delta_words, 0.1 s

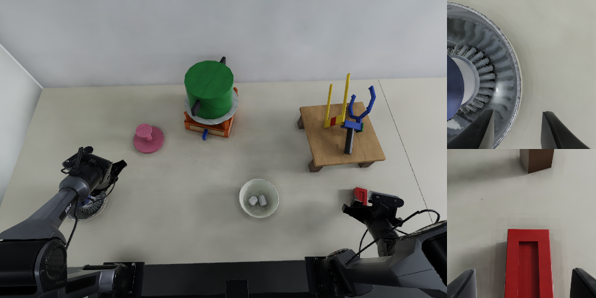R 439 805 208, 17 66 73, 97 2 -25, 60. L -380 753 254, -34 93 14, 69 15 71, 30. Camera 857, -1 90 44, 100 1 0

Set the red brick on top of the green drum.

R right 4 down 20 away 7 tipright 1 L right 0 close 1
